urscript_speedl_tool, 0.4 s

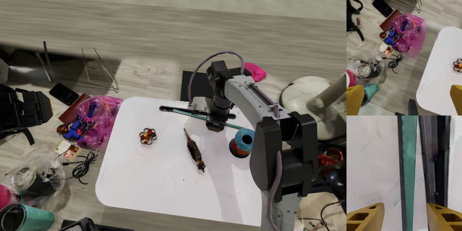R 151 683 309, 0 100 -3, 29 3 96, 43. L -321 384 190, -9 89 45, 98 -1 21, 94. Camera 696, 0 90 43, 100 0 0

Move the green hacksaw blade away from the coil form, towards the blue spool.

speedl(in_tool([0.000, 0.000, -0.005, 0.00, 0.00, 0.00]), a=5) # right
rq_move(135) # right
speedl(in_tool([0.000, 0.000, 0.000, 0.00, 0.00, 0.00]), a=5) # left
rq_move(0) # left
